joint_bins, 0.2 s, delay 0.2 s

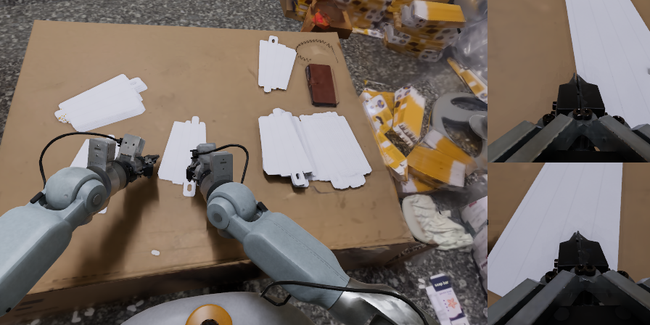R joints -49 77 -14 86 45 -23 34, 532 5 23, 73 20 -65, 13 -98 -16, 0. L joints 43 -55 13 -84 -52 26 -2, 542 104 23, 59 -44 -68, -43 -88 20, 0. Camera 121 35 804, 44 -19 -88, -13 -98 15

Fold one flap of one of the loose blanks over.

128 128 128 128 128 128 128 0 128 128 128 128 128 128 128 0
